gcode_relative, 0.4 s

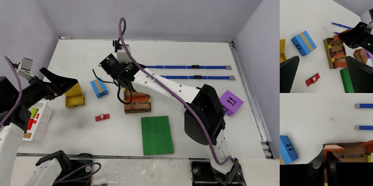R 400 86 122, 75 6 -66, 6 -100 -3, 3. L 299 295 212, 85 -44 -30, -16 -74 66, 92. Camera 9 3 706, 45 1 -89, 2 -100 -1

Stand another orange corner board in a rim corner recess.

T1 G91 G1 X-1.3 Y3.6 Z-10.1 A0.8 B-0.5 C0.0 S0.0
T2 G91 G1 X0.0 Y0.0 Z0.0 A0.0 B0.0 C0.0 S92.1
